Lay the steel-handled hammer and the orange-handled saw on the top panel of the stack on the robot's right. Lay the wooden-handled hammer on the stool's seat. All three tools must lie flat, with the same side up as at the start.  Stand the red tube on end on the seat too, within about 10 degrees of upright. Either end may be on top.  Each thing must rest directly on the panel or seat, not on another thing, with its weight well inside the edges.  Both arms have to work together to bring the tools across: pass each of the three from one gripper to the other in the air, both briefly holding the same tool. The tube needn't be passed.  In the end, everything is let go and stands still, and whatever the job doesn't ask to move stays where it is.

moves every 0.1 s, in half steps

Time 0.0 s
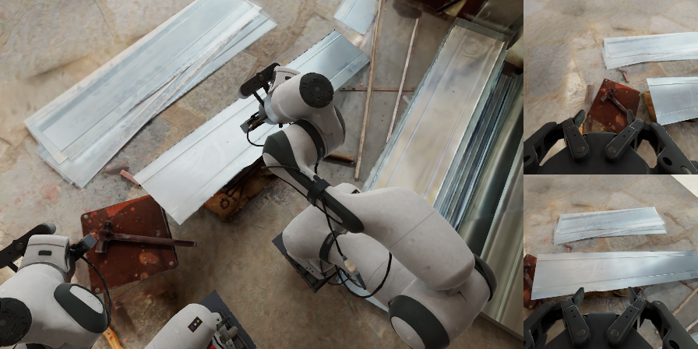C571 R498704365467588535576502565089e586657242 L382703267470588536577499564089e494655167

L499524512498492493465
L498548523492484487465
L497584540484476481467
L496598549482468477477
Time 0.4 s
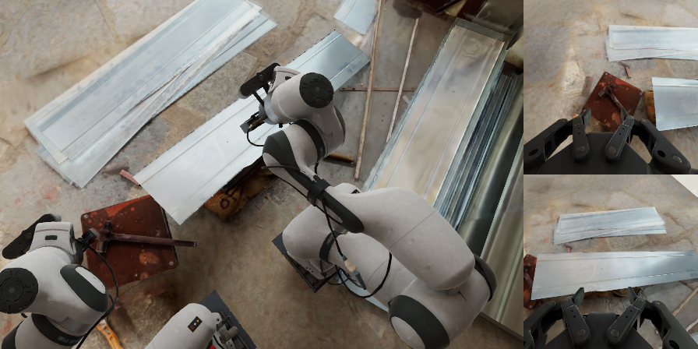C571 R498704365467588535576502565089e586657242 L382716271476593526567496574062e488646175

L501610548480462477487
L501614546478460479500
L504616541479458482500
L503616540480454483500
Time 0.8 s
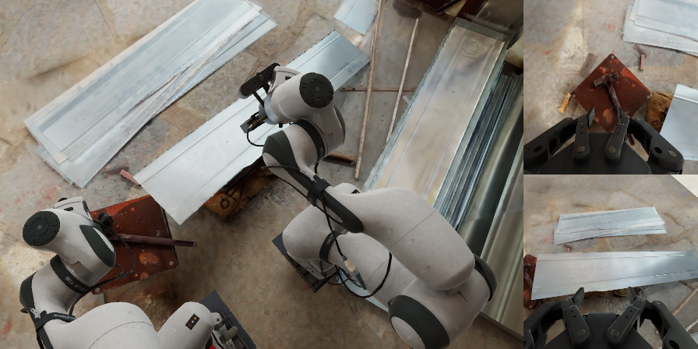C571 R498704365467588535576502565089e586657242 L384740280487599506540500591054e472632197

L501618536488454489500
L500620533494454495500
L496616519498466499500
L492608514500478500500
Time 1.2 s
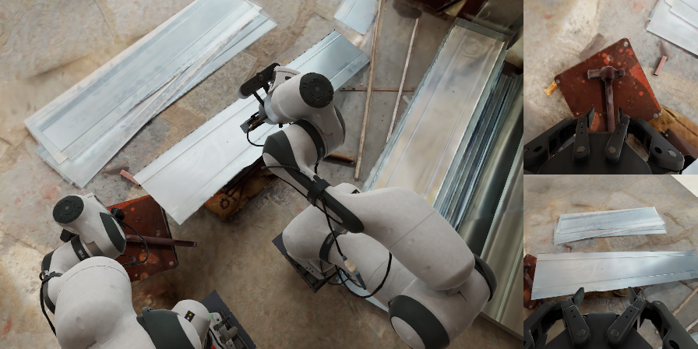C571 R498704365467588535576502565089e586657242 L384765285491600498513503599054e453628215

L487580508502488501500
L492560504
L497524500
L500506500
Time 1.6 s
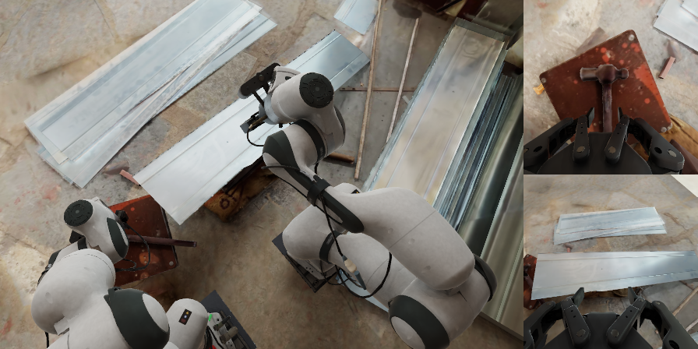C571 R498704365467588535576502565089e586657242 L383775286491600499510502599054e442628222

hold
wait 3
L498506499
L497510498
L497514498
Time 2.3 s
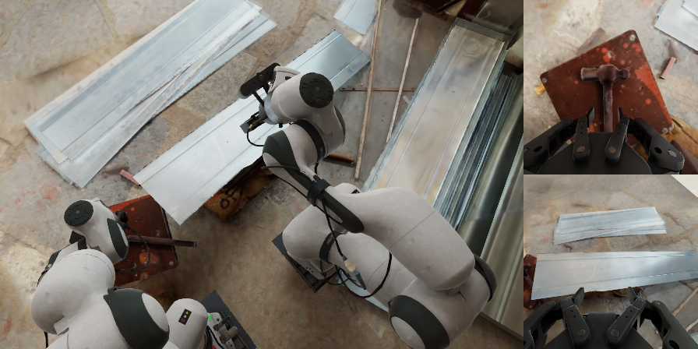C571 R498704365467588535576502565089e586657242 L383776285491600498510503600054e441628222

L497516500
L497516500
L497516500502498501500
L497516500
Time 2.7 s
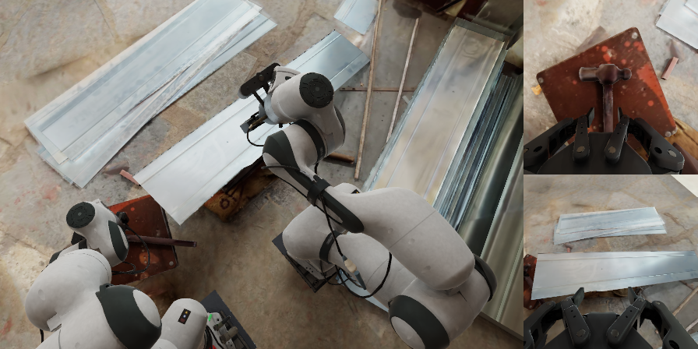C571 R498704365467588535576502565089e586657242 L382778285491600499509502600054e438629223

L497516500
L496514499
L494516501
L494516501
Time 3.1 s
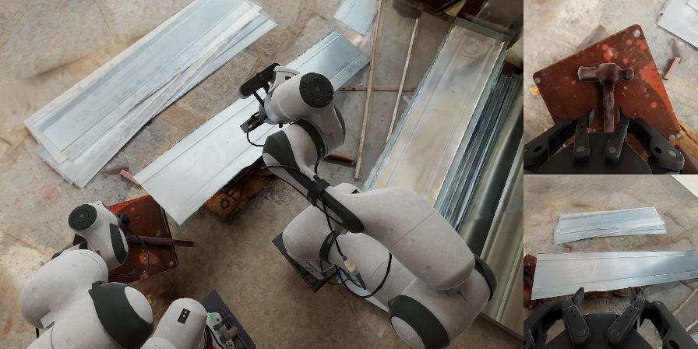C571 R498704365467588535576502565089e586657242 L382781285490600499509502600054e435630224

L496516502
L496514502
L496514502
L496516502
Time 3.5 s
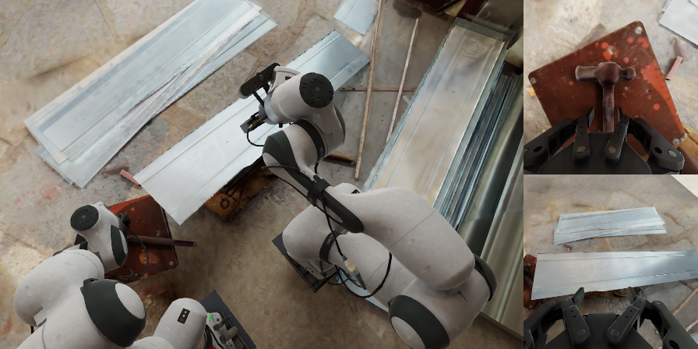C571 R498704365467588535576502565089e586657242 L382784285490600499509502600054e432630225

L496510502500500500460
L496504502500500500460
L499500502500500500460
L500502500500500500460
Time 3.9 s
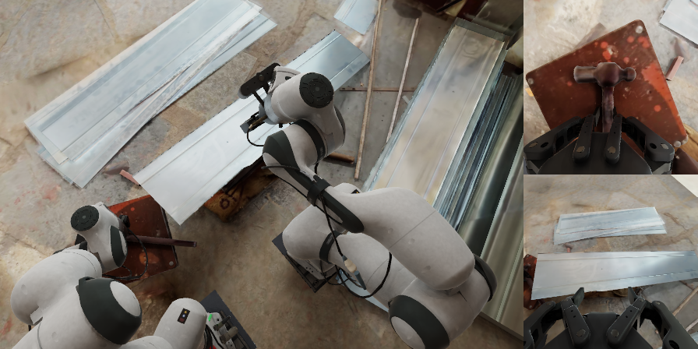C571 R498704365467588535576502565089e586657242 L382784285490600499509502600027e430631225

L500500500500500500468
L499502494498498499477
L499502494498498499477
L499502494498500499477
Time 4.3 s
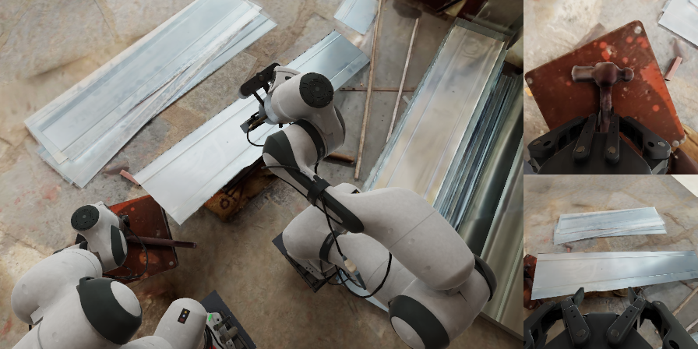C571 R498704365467588535576502565089e586657242 L382784285490600499508501600023e431631225

L499502494
L499502494
L499502494
L499502494
L499490494
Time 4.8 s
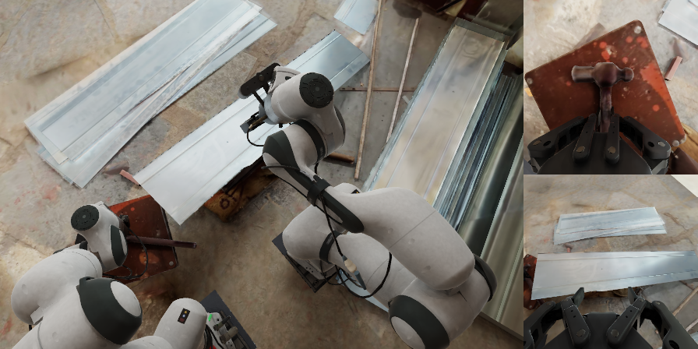C571 R498704365467588535576502565089e586656242 L382784285491600499509502600023e432631225

L499476494
R492498501495506496465 L498444499500508500490
R484496501490512493465 L494418508502518504490
R470494503482520487467 L498402509500532503490
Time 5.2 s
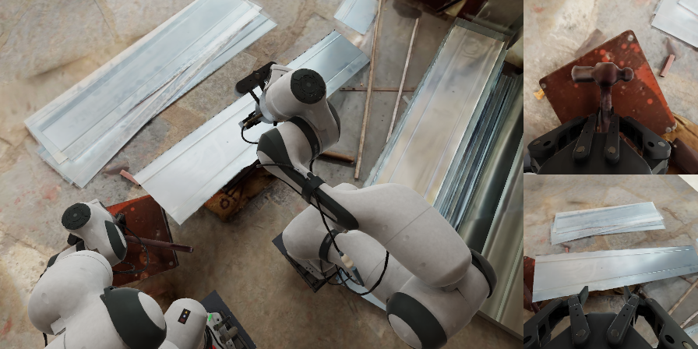C571 R496704365472590532580503560070e583652245 L381774284491600499519503598023e443628221

R463492502479526484478 L504402508499542502490
R459490504475530484489 L508402516500550500490
R458490503472532484500 L507400520502554501490
R458490503470532487500 L517406528503556500490
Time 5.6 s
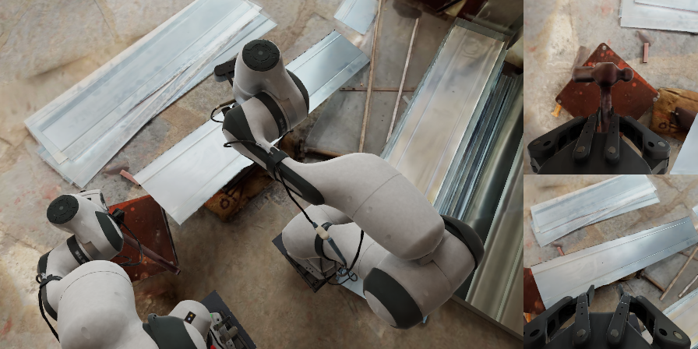C571 R488703365488597519591503540053e569638256 L384755287490600502554504584023e458628211

R454488501470532487500 L524412531503556500490
R456490499470532490500 L536418542502558501490
R456490499469532492500 L543418550502556501490
R457492500469530494500 L554424561503556500490
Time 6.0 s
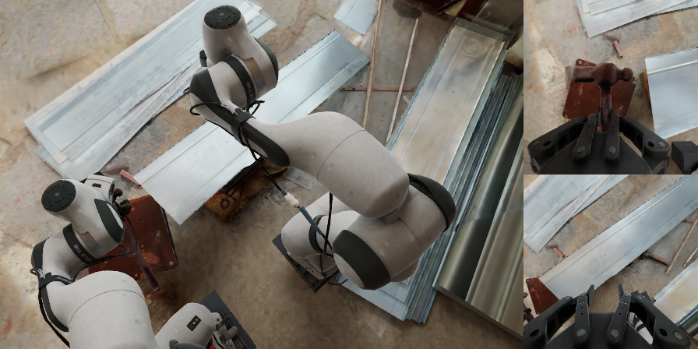C571 R479701365497600499599503517053e555630271 L392740295492600506584504554023e465629203

R457492500469530494500 L562430564503556500490
R456492499468532496500 L573442573503556500490
R455494496467532498500 L578450576503556500490
R457494498466532502500 L583458583503556500490
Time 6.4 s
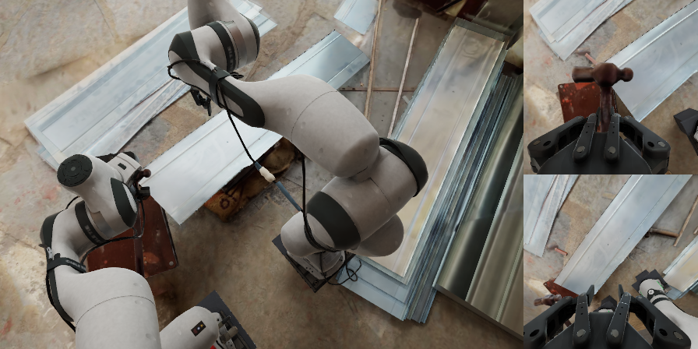C571 R470701364496597476600502492053e545627285 L408730309495599509599503514023e463629201

R458496496468532503500 L585466587501556498490
R459498494469532504500 L591474589501556498490
R458500493468530506500 L593478590501556498490
R458508489468530509500 L589484585501552498490
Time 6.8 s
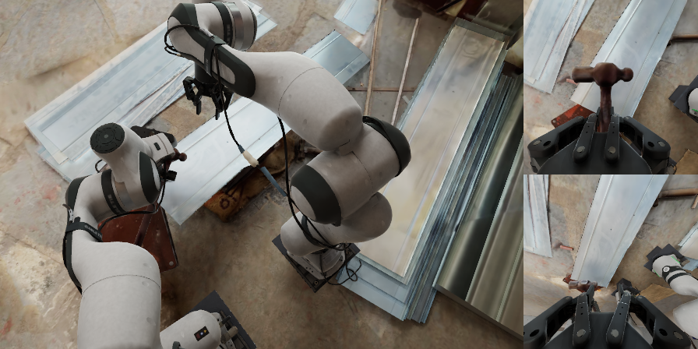C571 R462701363484589457595501469053e539627295 L428728326500600509596502472023e458628207

R460514487470530510500 L583488580500548500490
R461526476476526509500 L560490563500536500490
R462534471481522508500 L544490548500526500490
R464546465486516505500 L515488524502514501490
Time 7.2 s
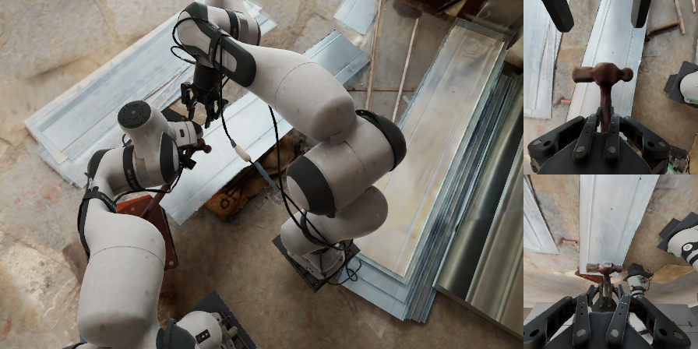C571 R454707358471579446588500452053e538628298 L440728336503600508586501449023e454627216

R464552461491512506500 L500486513
R472546464496506502500 L496488505
R483536472 L496490505
R492512487 L498488506
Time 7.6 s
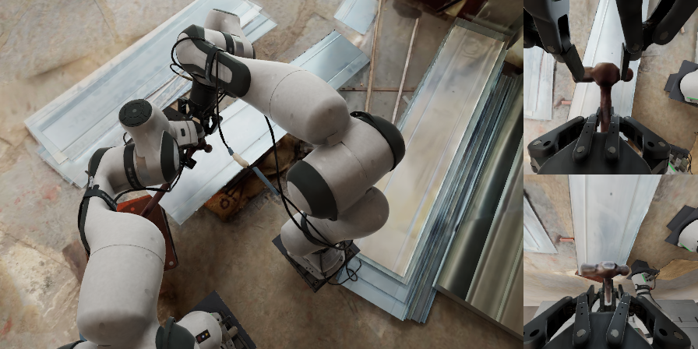C571 R450715352468577445586499449053e538628297 L440728337503600508586501449023e453628216

R495502496 L498488506
L498488506
L498488506
L498488506
L498488506
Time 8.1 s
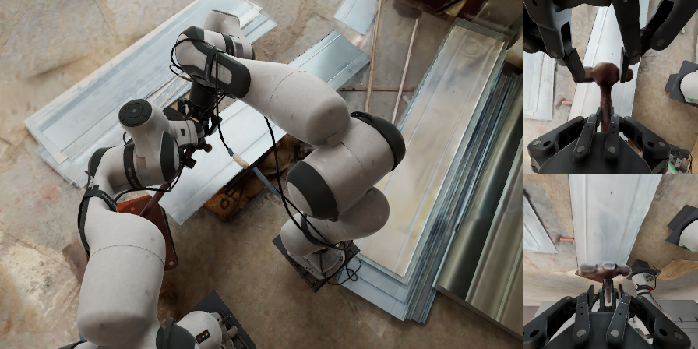C571 R449715351468577445586500449053e538628296 L440727337503600509586502449023e454628216

L499492504
L500496503
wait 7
R494516488
R488532476
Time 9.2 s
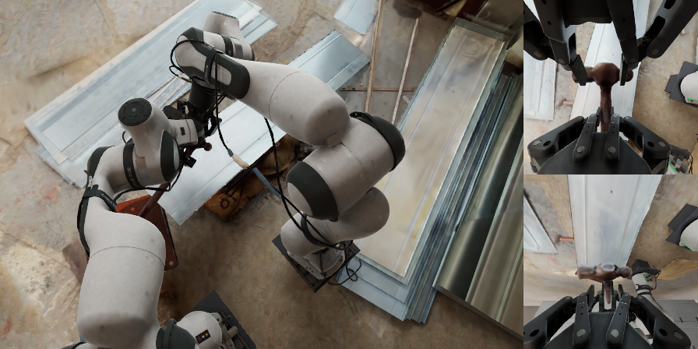C571 R448717350468577445586499449053e538628296 L440726337503600509586502449023e454627216

R482544467
R483542470
R486536475
R488532476
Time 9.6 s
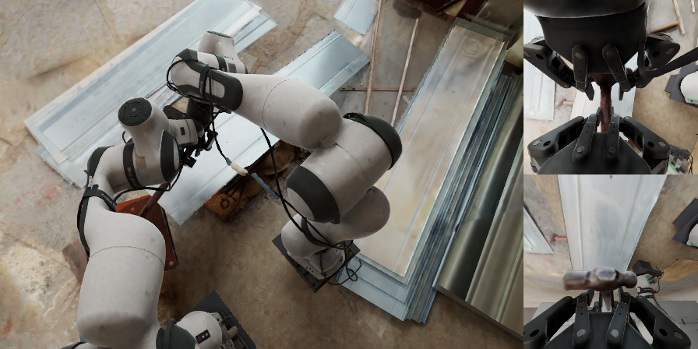C571 R445725344468577445586499449053e537628296 L440726338503600509586502449023e454627216

R492518487500500503460
R496506495500500503460
R500498503499500502460
R502498501500500500460
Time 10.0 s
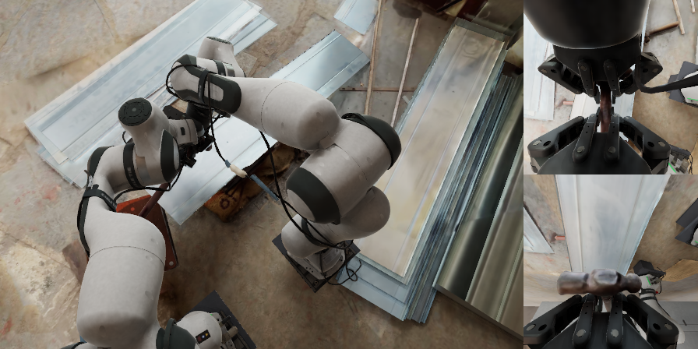C571 R444727343467576445586500448026e537628296 L440726338503600509586502449023e454627216

R503498500500500500471
R503500502500500500477
R503500502500500500477
R502500501500500500477 L498500499500500500540
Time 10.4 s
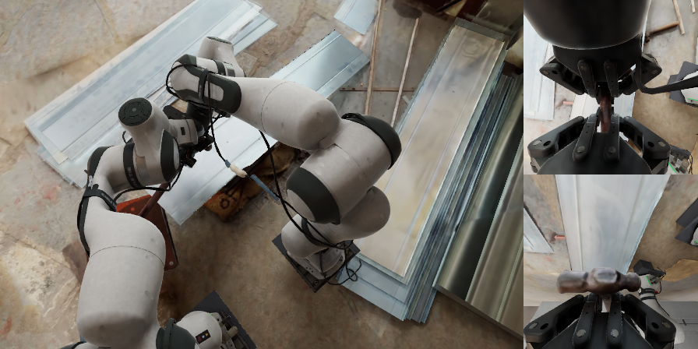C571 R444727343467576445586500448023e537628296 L440726338503600509586502449023e454628216

L498500499500500500540
L498500499500500500540
R500490500 L502510494498500499536
R497484500 L499480494498500499527
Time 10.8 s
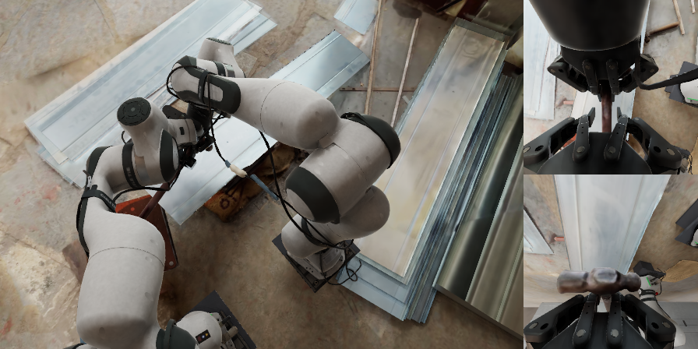C571 R444728343467577445586500448023e537628296 L440725338503600509586502449054e454627215

R501488498 L498446493500500500518
R512494514 L484426478498498499509
R524494531 L474434465500494497500
R557498558 L442468447499488494500
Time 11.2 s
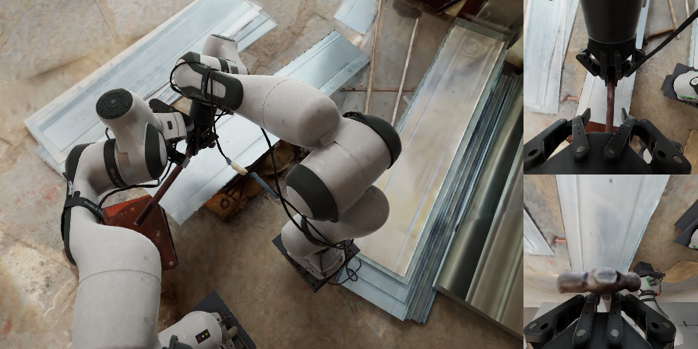C571 R448728347467577446585500448023e537628297 L435712333503600509588502452068e457627209

R579500572 L422492431501486496500
R603506575 L408522416501484496500
R613510570 L407534415501480496500
R620514560500500500490 L404544415500478497500
